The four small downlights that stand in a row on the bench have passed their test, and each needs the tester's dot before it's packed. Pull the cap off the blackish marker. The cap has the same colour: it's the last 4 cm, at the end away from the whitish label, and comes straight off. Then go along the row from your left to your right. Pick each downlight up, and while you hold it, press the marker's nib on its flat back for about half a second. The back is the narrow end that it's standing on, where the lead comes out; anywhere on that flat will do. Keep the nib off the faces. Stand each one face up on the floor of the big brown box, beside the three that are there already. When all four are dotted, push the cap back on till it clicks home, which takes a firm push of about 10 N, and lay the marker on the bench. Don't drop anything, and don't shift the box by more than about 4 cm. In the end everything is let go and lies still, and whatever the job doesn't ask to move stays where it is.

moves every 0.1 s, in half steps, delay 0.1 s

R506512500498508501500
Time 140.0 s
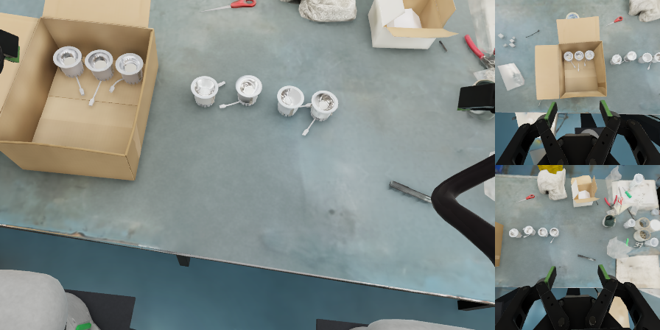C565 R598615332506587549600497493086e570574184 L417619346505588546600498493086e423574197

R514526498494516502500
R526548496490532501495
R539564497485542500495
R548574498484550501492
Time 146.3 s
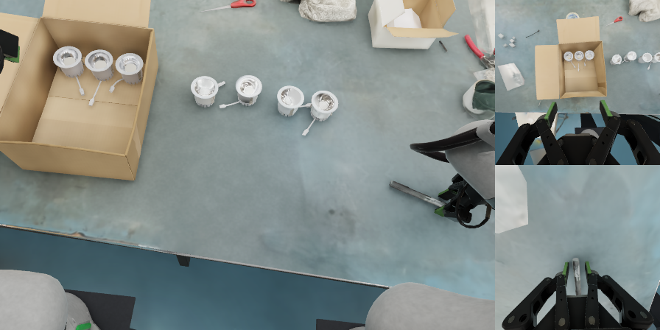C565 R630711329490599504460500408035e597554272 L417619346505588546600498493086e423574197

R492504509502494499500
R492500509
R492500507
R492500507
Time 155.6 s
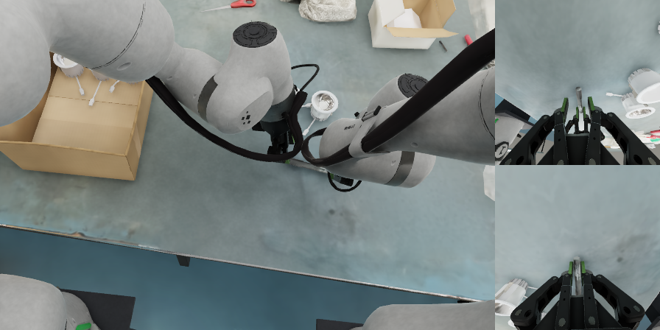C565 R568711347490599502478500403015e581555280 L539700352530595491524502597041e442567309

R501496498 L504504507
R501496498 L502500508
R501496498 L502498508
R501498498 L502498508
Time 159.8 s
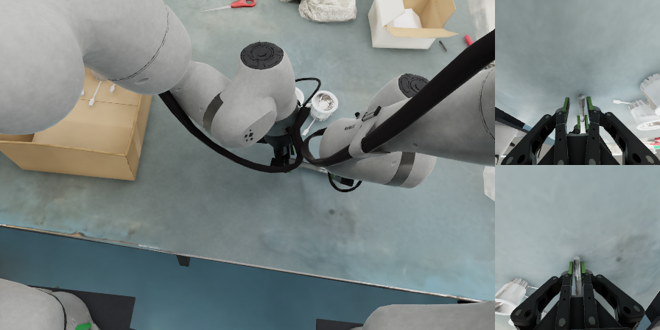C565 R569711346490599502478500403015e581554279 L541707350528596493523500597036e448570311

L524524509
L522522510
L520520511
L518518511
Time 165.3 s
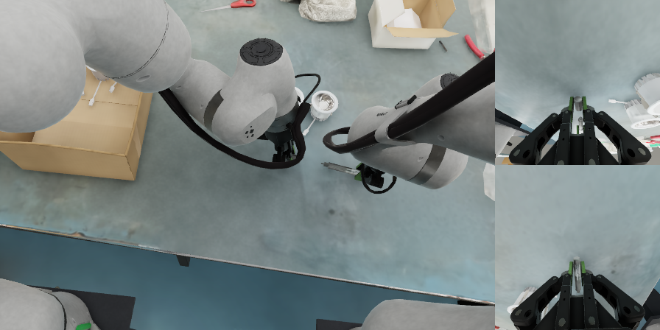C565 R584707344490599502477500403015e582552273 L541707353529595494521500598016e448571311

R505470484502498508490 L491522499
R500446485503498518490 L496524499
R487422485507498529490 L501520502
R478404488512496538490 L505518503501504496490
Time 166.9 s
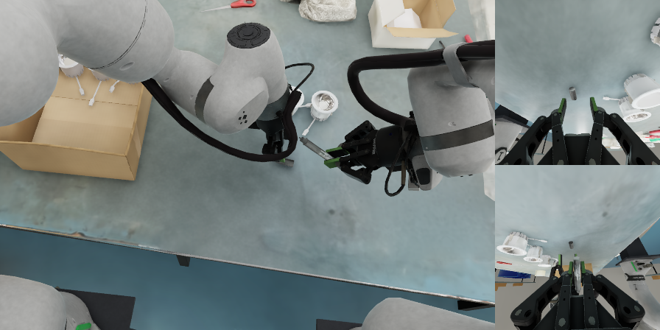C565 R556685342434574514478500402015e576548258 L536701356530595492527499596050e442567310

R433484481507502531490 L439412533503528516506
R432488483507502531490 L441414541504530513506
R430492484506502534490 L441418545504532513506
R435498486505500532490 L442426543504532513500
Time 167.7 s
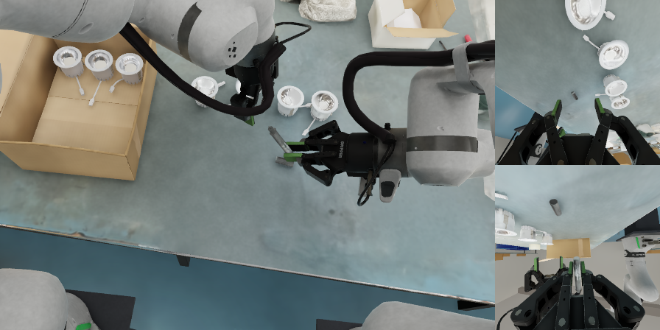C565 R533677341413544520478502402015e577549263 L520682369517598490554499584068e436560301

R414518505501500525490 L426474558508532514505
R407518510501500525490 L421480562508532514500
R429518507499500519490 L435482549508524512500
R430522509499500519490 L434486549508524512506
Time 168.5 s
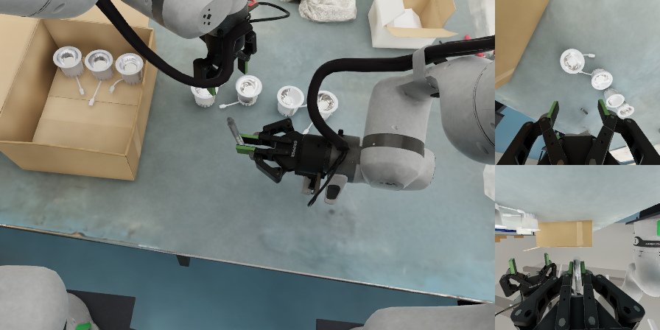C565 R508676345405520522478503403015e579555279 L502680383506600495575498566080e433560302

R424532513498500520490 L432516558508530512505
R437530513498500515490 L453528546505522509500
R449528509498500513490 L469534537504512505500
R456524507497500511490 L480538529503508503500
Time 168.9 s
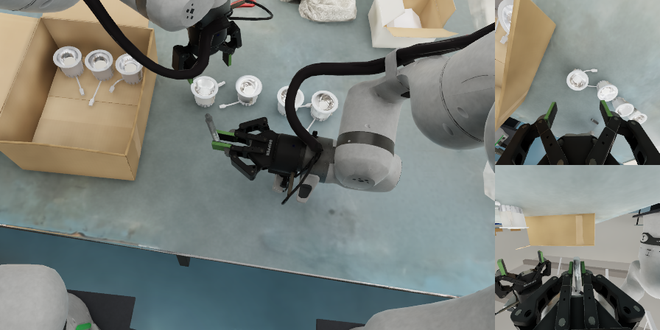C565 R497677347403510522478502402015e579560289 L492682390501600498584500555086e431561304

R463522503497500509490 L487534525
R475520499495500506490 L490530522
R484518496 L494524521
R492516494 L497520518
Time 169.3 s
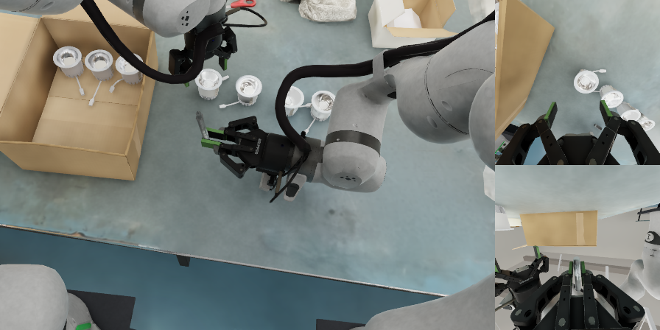C565 R492678349403505522478502402015e579564295 L490688391501600498585500553086e430563307

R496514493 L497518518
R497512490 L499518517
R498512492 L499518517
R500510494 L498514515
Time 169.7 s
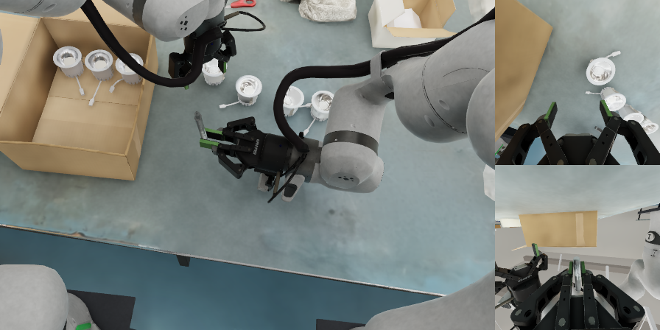C565 R491679348403504522478501402015e580565296 L490691391501600498585500552086e430565309

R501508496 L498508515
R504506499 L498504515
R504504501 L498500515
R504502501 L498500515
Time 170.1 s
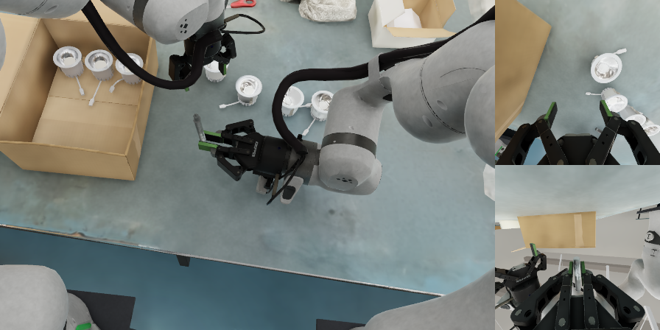C565 R491680348402504522478500402015e580566296 L490692392501600498585500552086e430565310

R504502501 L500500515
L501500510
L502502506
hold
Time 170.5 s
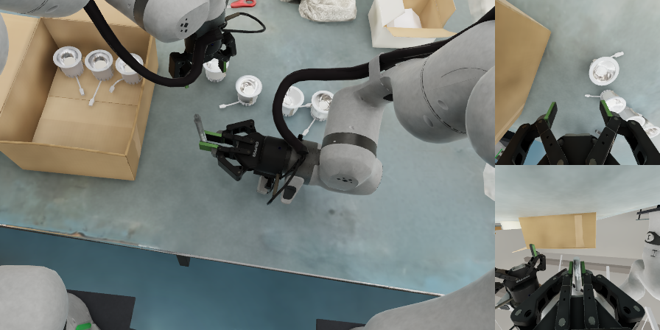C565 R491680348403505522478499402015e580566296 L490692393500600500586500552086e430566310

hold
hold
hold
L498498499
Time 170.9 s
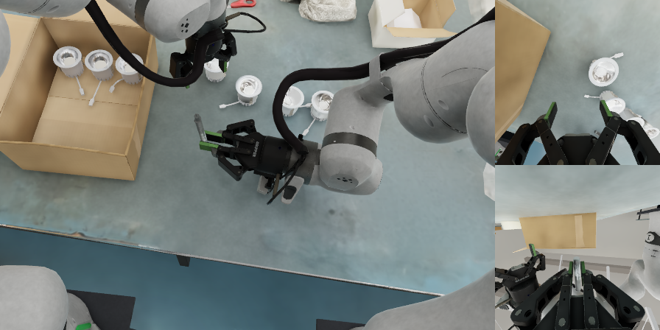C565 R491680348403505522478500402015e580566296 L490692394500600500585500552086e430566311

L498498499
L498498499
L498498499
L497498497
L497498497
L497498497
L497498497
L497498497
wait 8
L505498515500496500500
L509498531500494500500
L516498554500490500500
L527502567499488498500
L529510562499488498500
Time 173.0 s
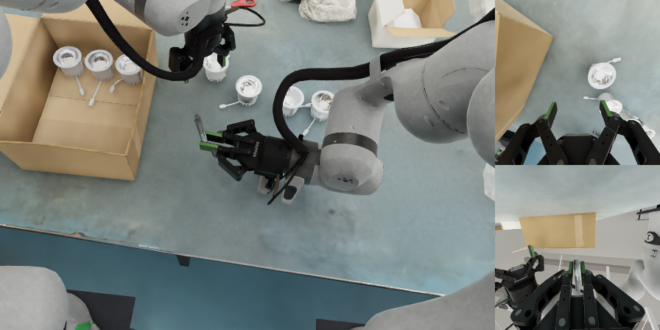C565 R491680348403505522478500402015e580565296 L489690397499600500584501554086e431567311

L532520557497488497500
L530524551498490499500
L527524548498490499500
L523522541498492499500
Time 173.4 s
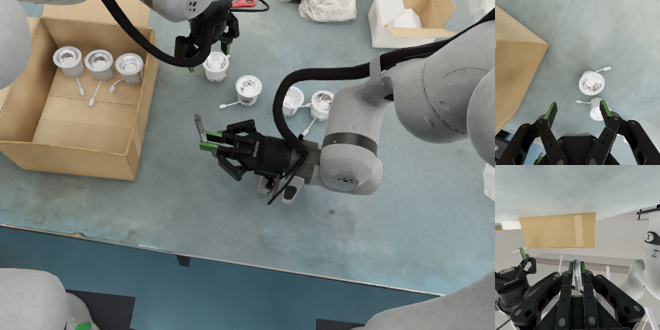C565 R491680348403505522478499402015e580565296 L492689404499600501581500558086e432570315

L520520538498494499500
L518520532498494499500
L518520532498494499500
L518520530498494499500
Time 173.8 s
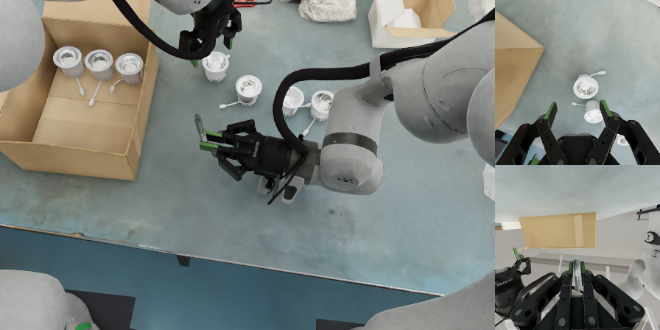C565 R491680348403505522478499402015e580565296 L493689408500600500580500560086e434573317

L518520530
L516520524
L514520519
L510522514
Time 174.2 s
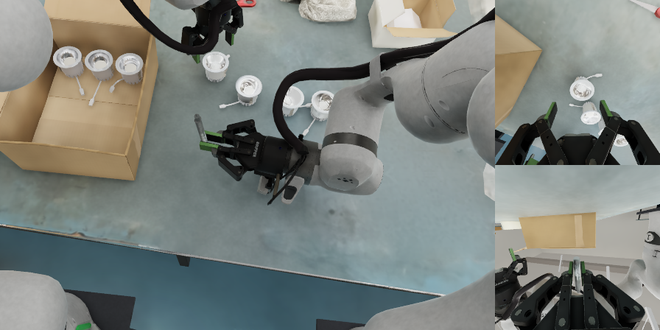C565 R491680348403505522478499402015e580565296 L494689411500600500579500561086e434575319

L510522512
L509520510
L509518508
L506514506
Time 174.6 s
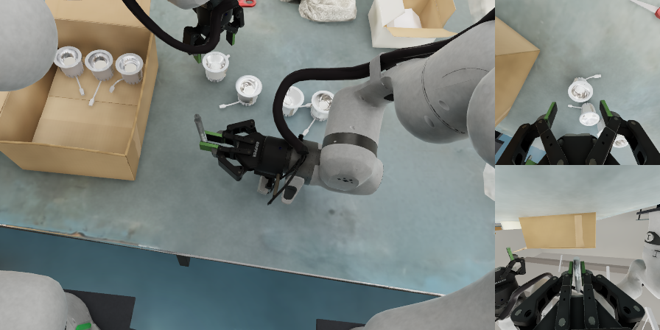C565 R491680348403505522478499402015e580565296 L495690411500600500579500562086e435576320

L504506505
hold
L498496501
L498496499
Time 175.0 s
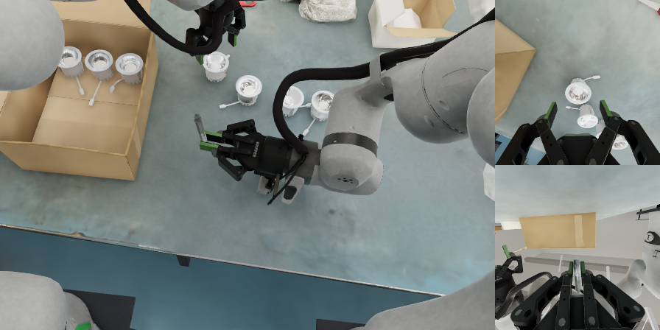C565 R491680348403505522478499402015e580565296 L496693412501600499578500562086e435578322

L497496497
L497498497
L497498497
L497498497
L497498497
L497498497
L497498497
L497498497
L497498497
L497498497
L497498497
L497498497
L497498497
L499498496
L499500496
hold
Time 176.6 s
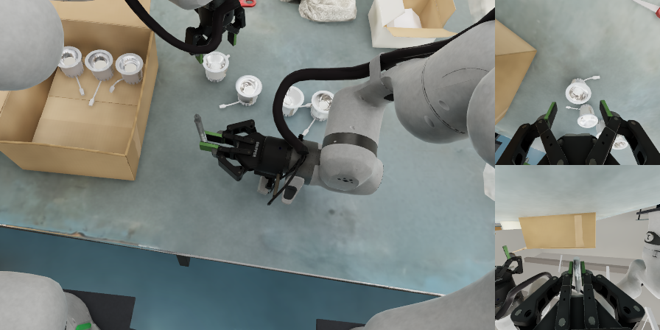C565 R491680348403505522478499402015e580565296 L496692412500600499578500562086e435578321

hold
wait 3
L501520502
L502540501
L503552503
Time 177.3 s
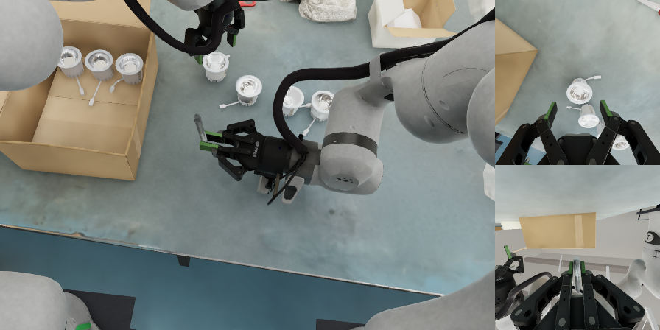C565 R492680348403505522478500402015e580565296 L495693412499600499578501562086e435578321

L508560506
L513558509
L516554512
L516548512
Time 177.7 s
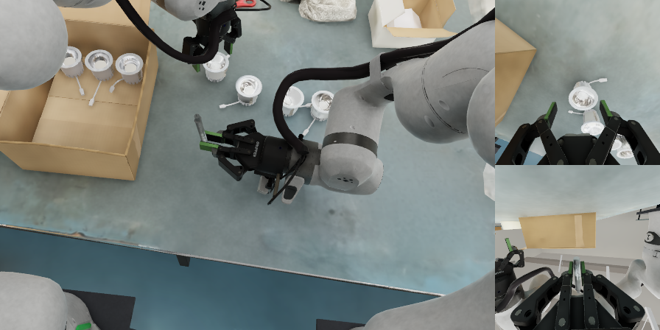C565 R492680348403505522478500402015e580565296 L494699411499600498578502562086e436579322

L517542514
L517536514
L517532514
L514530512
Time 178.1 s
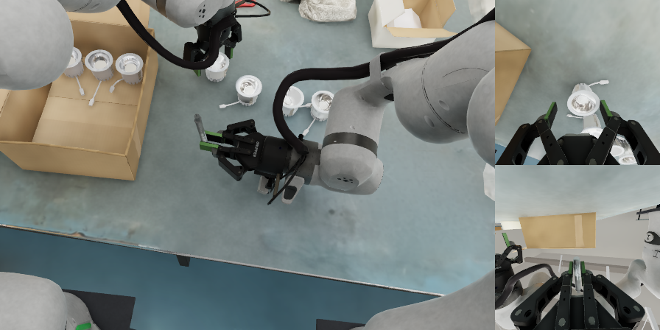C565 R492680348403505522478500402015e580565296 L494702411499600499578502562086e436581324

L514530510
L514530510501500498460
L512528511501500498460
L511530507500500500460
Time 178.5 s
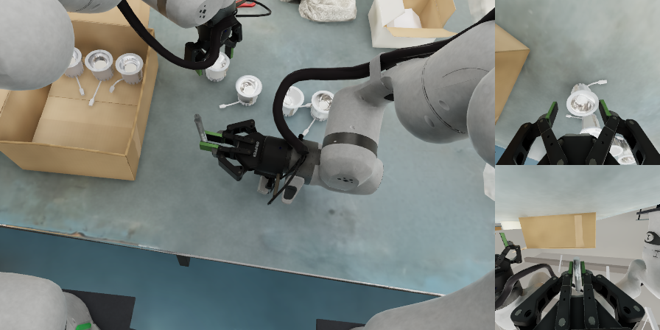C565 R492680348403505522478500402015e580565296 L495701412500600500578500562078e436581323

L502538499498498501460
L496540495496498501460e502520514
L496542495496500501460
L498544492494500502460
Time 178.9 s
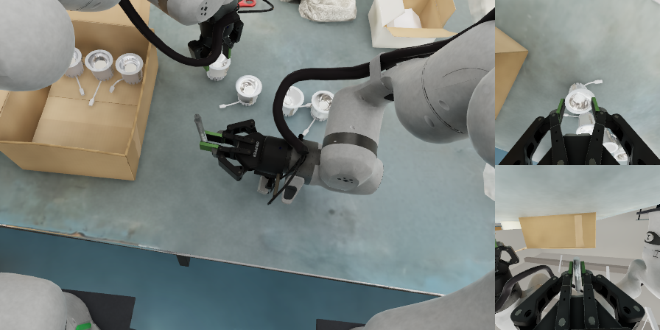C565 R492680348403505522478500402015e580565296 L496700413500600502578498563052e437580323

L500544492494500502460
L506532498498500499460
L506520500498500499465e503516510
L508522500498500499475
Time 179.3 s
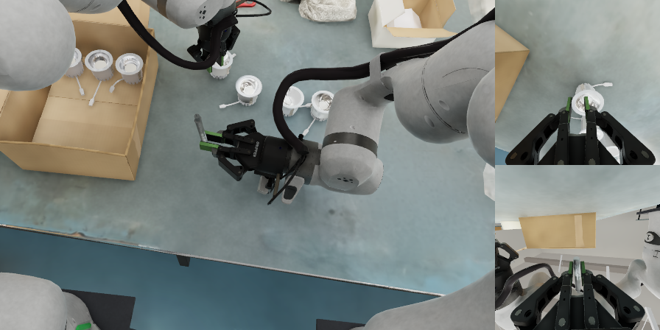C565 R492680348403505522478500402015e580565296 L495702412499600501578500563020e436581323

L510524499498500499485
L510526499498500499486
L510526499498500499486
L510526499
L510526499
L510526499
L510526499
L510500499
L510474499
L509428489
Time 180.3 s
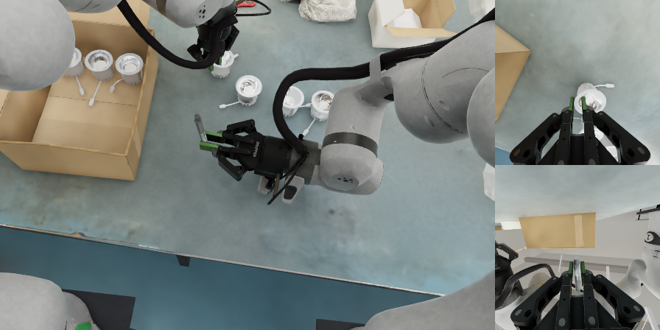C565 R492680348403505522478500402015e580565296 L495701412499600501578500563014e436580323

L508388477
L504366451495504497489
L498356425495508497491
L491364400495510497491
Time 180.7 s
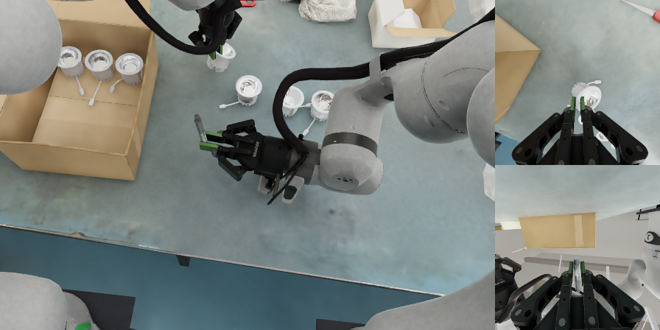C565 R491680348403505522478500402015e580565296 L496687410498600501578500563009e436574317

L486372385497514497491
L484378377497514497491
L481380374497514497491
L479380375497514497491
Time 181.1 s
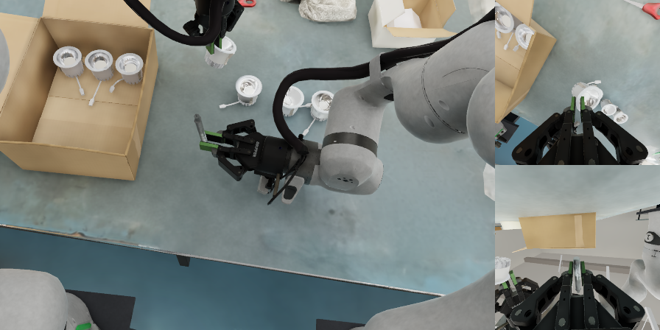C565 R491680348403505522478500402015e580565296 L495668397498600501580501560009e434561302

L480378379499516496491
L482380378499516496491
L484384377499516496491
L485408383501516496491
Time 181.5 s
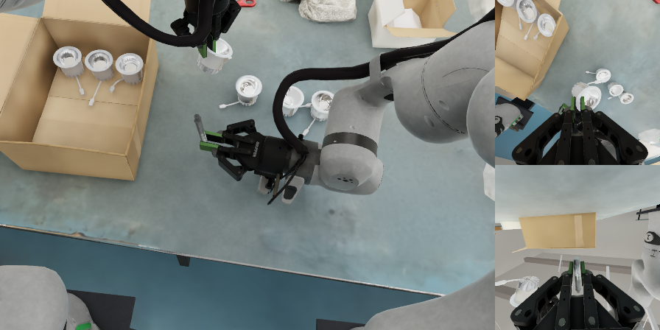C565 R491680348403505522478500402015e580565296 L492651380498600499583502556009e434551281

L490430390501516496491
L492454412501514496491
L496472418501512496491
L500482418500512494491
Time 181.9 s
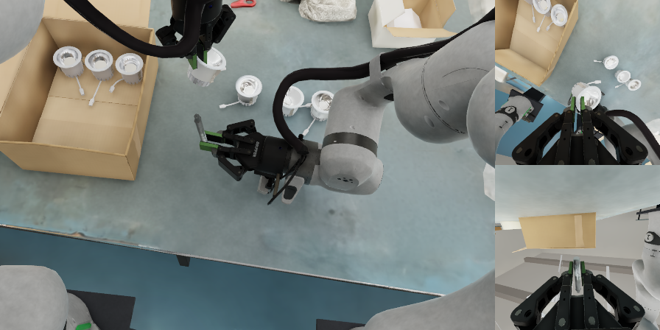C565 R491680348403505522478500402015e580565296 L489642365497600499585503553009e436548261

L505488419500514494491
L507490420500514494491
L509496433502512493491e489506428
L512502444501512491491e489506443
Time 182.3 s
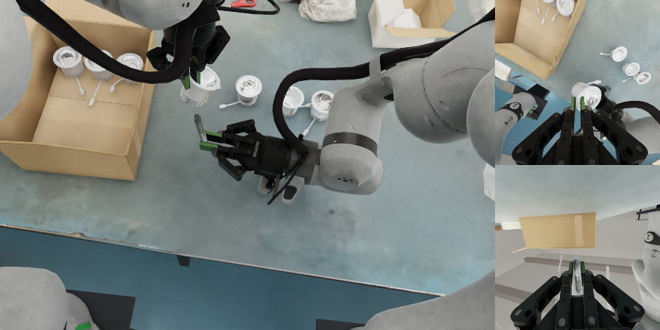C565 R491680348403505522478500402015e580565296 L487642354496600499586504551009e437548249

L516510464501512491491
L521516481501510491491
L523514493501510491491
R501496504 L524518497500510492491
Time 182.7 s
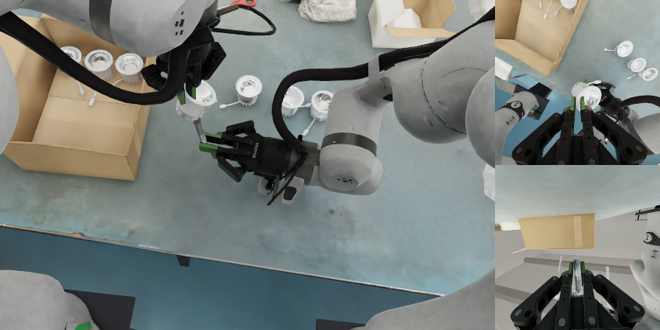C565 R491681347402506521479499402015e580565296 L485643348496600500586503550009e436549243

R502492506 L525520499498510492491
R500490506 L525520499498510492491
R500488506 L525524499498510492491
R499488504 L524528497498510492491
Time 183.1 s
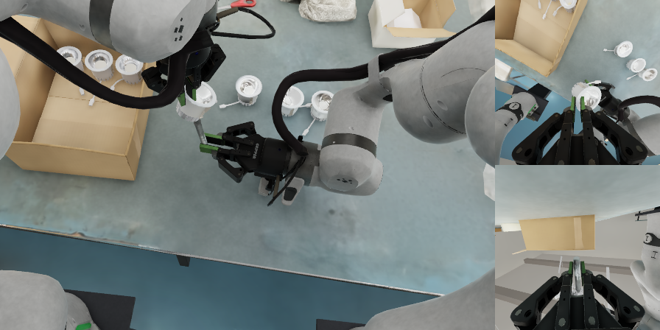C565 R492681347403507522478499402015e580566297 L485644348497600501586502550009e436549243

R499488504 L522534496496510493491
R499488502 L522536496496510493491
R499488502 L521536494494510494491
R499488502 L520534492494510494491
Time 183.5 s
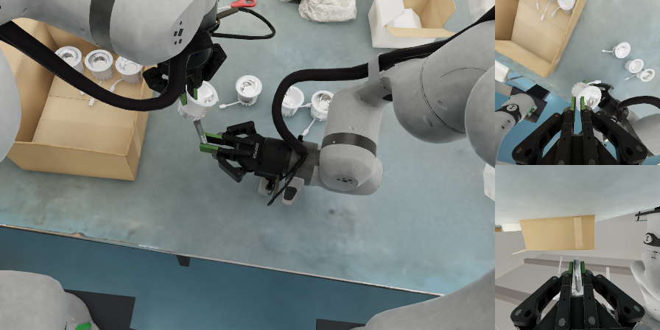C565 R492681347403507522478499402015e580566297 L486645349498600503586501550009e436549243

R499488502 L520532490493510496491
R499488502 L520532490493510496491
R499488502 L520532490493510496491
R499490502 L520532490493510496491
R499490502 L520532490493510496491
R500490500 L519532488493510496491
R500490500 L519532488493510496491
R500492500 L519532488493510496491
R500492500 L517532488493510496491
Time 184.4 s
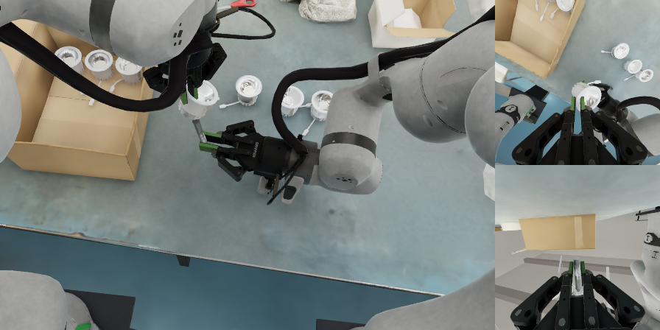C565 R491681348403506521478499402015e580566297 L486645350498600504586500550009e436549243

R502494499 L517532487491510497491
R502496501 L517532487491510497491
R502496501 L517532487491510497491
R502496501 L517532487491510497491
R502496501 L509514489493508496491
R502498501 L500496494493506498491
L500476494496512495491
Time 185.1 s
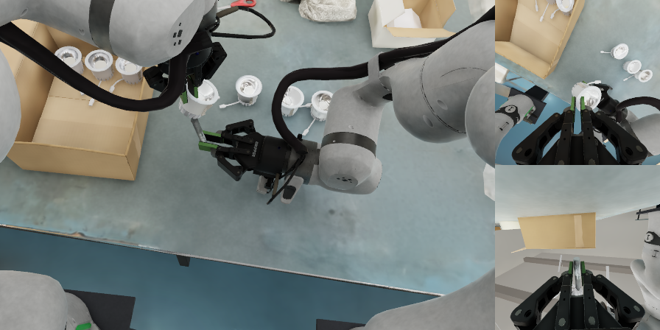C565 R491680348402505521479499402015e580566296 L486645350498600504586500550009e436549243

R504504499 L500460492497520490491
R503512497 L488460495499534484491
R506522494496500495490 L475462499502544479491
R505530490496500493490 L454480506503550474491
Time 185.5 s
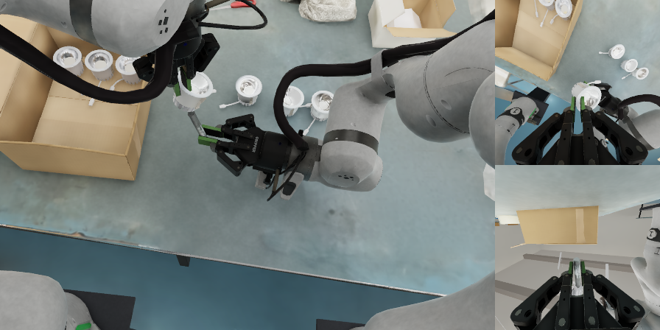C565 R491676349402502522478501402015e580565295 L482640351502600505590496544009e434549239

R502532487496500493490 L441494512504552472491
R498530488496498493490 L461498510505542475491
R498528492498498494490 L465508517506542473491
R496524499 L467516521508546470491
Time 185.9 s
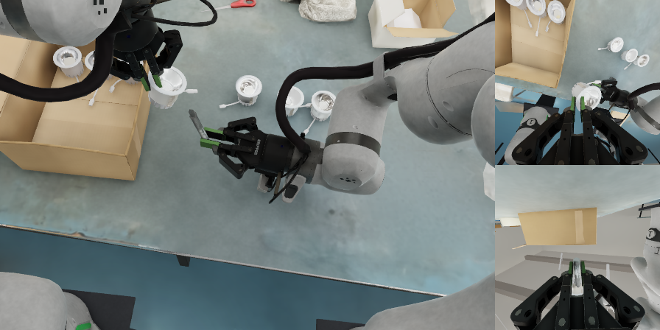C565 R492677348403503522477500403015e580564295 L470640352512599503596487527009e430550236

R494518500 L483510520508538477491
R494514502 L477522522507538475491
R492510502 L480530525507540475491
R492506502 L491528526505536475491
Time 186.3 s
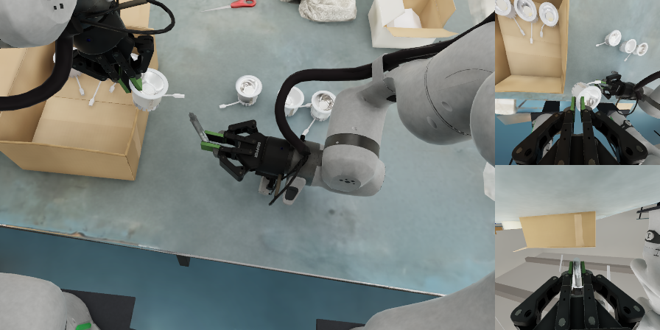C565 R492679348403505522477499403015e580565296 L462644352522597502597478510009e427549237

R494502502 L492532528504532478491
R498502501 L497530530504530480491
L499526532504528480491
L503520530503524482491
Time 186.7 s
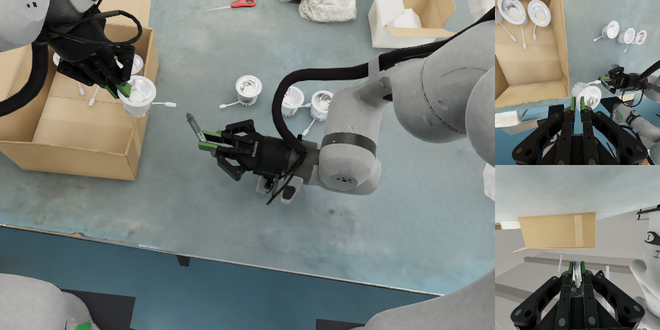C565 R491680348403505522478500402015e580566297 L457650353530595498595470497009e425548241

L505516530504522484491
L509512531504520486491
L511508530505518488491
L512506532505516488491
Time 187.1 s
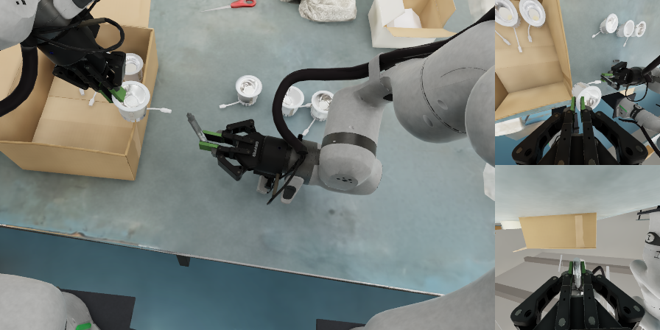C565 R491680348403505522478500402015e580566297 L454654353535594495593465490009e424548245

L512504532503514489491
L510504533503514489491
L512500534503512489491
L516494533503510491491
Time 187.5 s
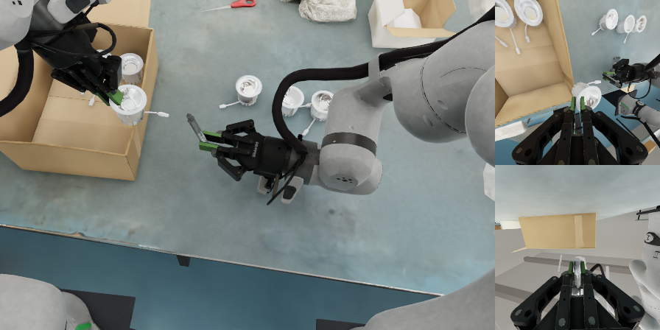C565 R491680348403505522478500402015e580566297 L452656353537593493592463486009e423547248

L521490533504508493491
L523486533504508493491
L523486533504508493491
L521486533504506493491
